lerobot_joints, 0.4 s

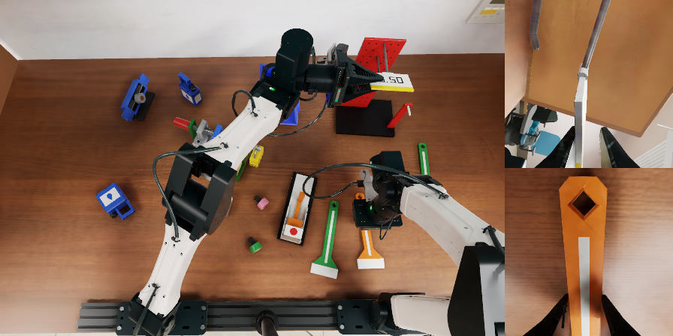R joints 0 89 41 -44 0 0, 218 -245 16, -2 -1 -100, 1 -100 0, 21. L joints -32 140 119 20 63 -107, 448 -210 278, -9 -100 0, 29 -2 96, 16. Camera 56 36 790, 37 1 -93, -1 -100 -1
{"right_j1.pos": 0.0, "right_j2.pos": 88.9, "right_j3.pos": 40.9, "right_j4.pos": -43.6, "right_j5.pos": 0.2, "right_j6.pos": -0.2, "right_grip.pos": 23, "left_j1.pos": -32.1, "left_j2.pos": 139.5, "left_j3.pos": 118.7, "left_j4.pos": 20.4, "left_j5.pos": 62.6, "left_j6.pos": -106.5, "left_grip.pos": 17}

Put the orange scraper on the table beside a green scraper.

{"right_j1.pos": 0.0, "right_j2.pos": 88.5, "right_j3.pos": 40.6, "right_j4.pos": -43.6, "right_j5.pos": 0.2, "right_j6.pos": -0.2, "right_grip.pos": 62, "left_j1.pos": -32.1, "left_j2.pos": 139.5, "left_j3.pos": 118.7, "left_j4.pos": 20.4, "left_j5.pos": 62.6, "left_j6.pos": -106.5, "left_grip.pos": 16}
